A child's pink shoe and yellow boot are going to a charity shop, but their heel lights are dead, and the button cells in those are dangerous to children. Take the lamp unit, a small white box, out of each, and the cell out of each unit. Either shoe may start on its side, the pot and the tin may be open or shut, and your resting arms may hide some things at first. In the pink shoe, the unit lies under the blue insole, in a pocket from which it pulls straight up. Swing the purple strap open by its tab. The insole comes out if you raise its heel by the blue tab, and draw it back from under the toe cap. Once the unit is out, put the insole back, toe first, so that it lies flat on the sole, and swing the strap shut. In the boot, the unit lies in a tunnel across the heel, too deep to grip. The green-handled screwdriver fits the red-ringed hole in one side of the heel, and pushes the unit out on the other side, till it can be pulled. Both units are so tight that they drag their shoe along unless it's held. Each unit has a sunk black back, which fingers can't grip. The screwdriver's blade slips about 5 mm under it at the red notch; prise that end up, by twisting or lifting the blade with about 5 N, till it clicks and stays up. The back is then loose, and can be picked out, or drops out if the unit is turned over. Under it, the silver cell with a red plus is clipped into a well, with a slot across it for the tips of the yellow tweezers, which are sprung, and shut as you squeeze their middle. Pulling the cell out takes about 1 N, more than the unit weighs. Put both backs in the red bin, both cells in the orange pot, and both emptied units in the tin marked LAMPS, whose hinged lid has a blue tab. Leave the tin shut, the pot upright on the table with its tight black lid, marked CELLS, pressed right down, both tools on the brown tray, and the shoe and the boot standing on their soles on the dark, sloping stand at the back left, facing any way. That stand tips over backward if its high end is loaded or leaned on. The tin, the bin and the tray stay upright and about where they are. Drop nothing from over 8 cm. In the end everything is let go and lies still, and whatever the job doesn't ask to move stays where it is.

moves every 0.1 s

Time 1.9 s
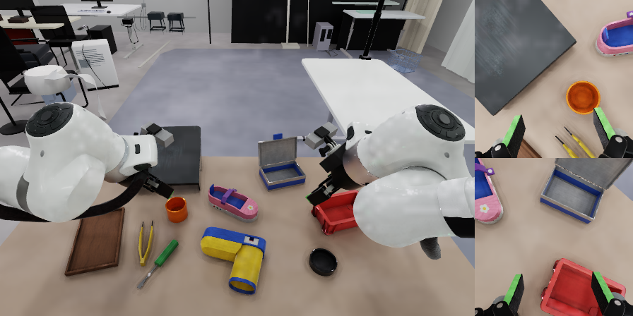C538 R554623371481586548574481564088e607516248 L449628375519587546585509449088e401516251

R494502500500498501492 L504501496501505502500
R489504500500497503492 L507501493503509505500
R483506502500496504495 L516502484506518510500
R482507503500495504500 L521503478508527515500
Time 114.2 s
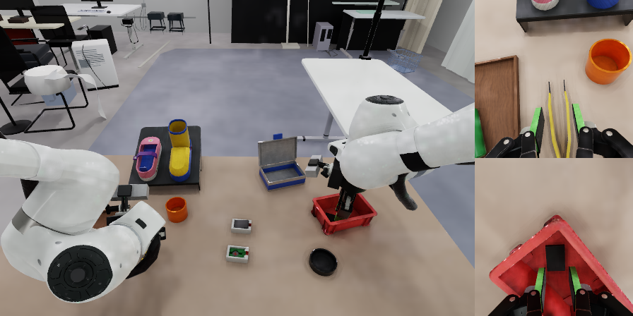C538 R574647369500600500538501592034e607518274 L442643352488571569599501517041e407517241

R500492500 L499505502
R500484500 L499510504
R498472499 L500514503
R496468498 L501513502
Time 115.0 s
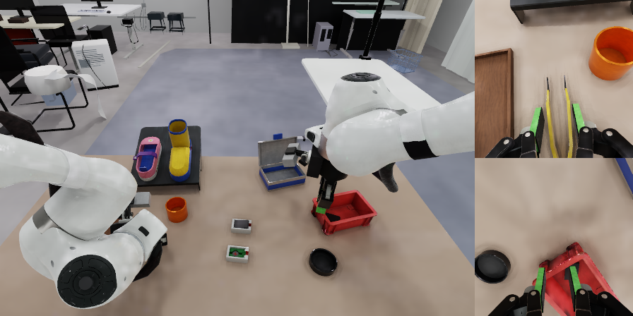C538 R554635366500600500530500595034e608518273 L442650353488571569599501517041e409517250

R438499494500492500500 L501499500501500500487
R439500494500492500500 L501500500501500500487
R438504494500493500500 L500500500500500500489
R440508495499492500500
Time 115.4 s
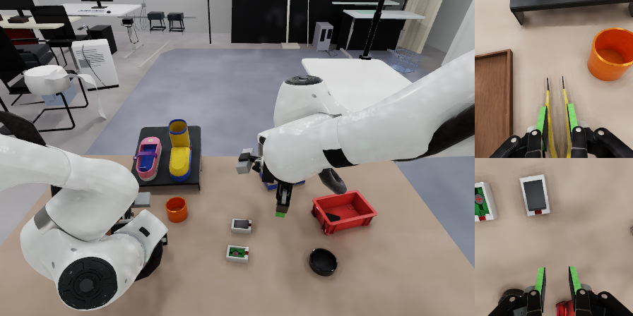C538 R527636363500600500518500598034e586520272 L442650353488570570599500517028e409517250

R446516496499493500500
R450521496500494500500e458518504
R468517498500496500500e477512507
R481510501500498501500
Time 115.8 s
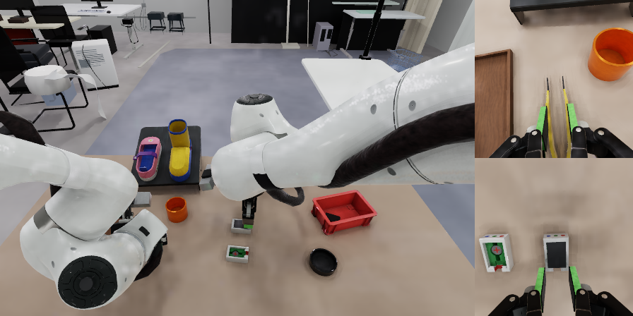C538 R509644362501600500510500600034e569527272 L442650353488571570599500517028e409517250

R494502502
R498500500
hold
hold
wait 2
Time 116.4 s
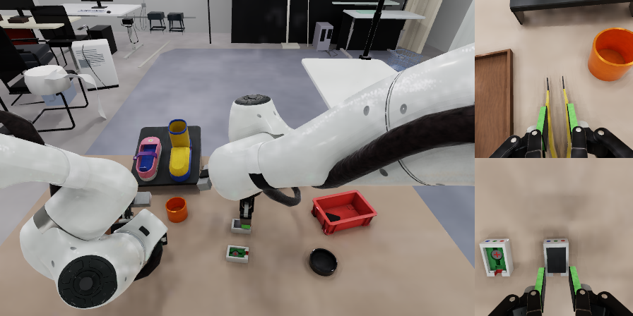C538 R508644362500600500509500600034e568527272 L442650353488571570599500517028e409517250

hold
hold
hold
hold
R500504500
